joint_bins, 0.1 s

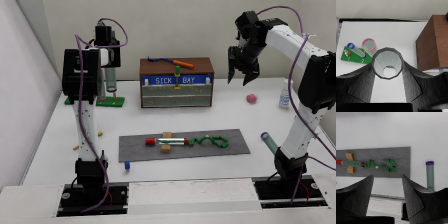R joints 22 80 88 -63 3 24, 300 -182 247, 54 15 -83, -1 -98 -19, 53. L joints -4 95 75 -1 -4 -1, 512 286 227, 93 2 -37, 1 -100 -1, 44. Camera -765 120 822, 83 -5 -55, -5 -100 0

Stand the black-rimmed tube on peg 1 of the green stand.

128 128 128 128 128 128 145 128 134 136 125 128 128 0
